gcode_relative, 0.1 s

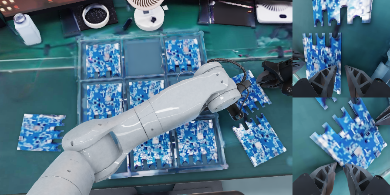R 411 -380 16, 8 34 -93, 36 86 35, 19. L 358 -265 17, 17 -43 -89, -32 83 -47, 15. Camera 88 24 805, 35 -2 -94, -7 -100 0

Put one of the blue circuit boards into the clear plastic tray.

T1 G91 G1 X0.0 Y0.0 Z0.0 A0.0 B0.0 C0.0 S18.9
T2 G91 G1 X-0.1 Y0.0 Z-0.4 A0.0 B0.0 C0.0 S14.4
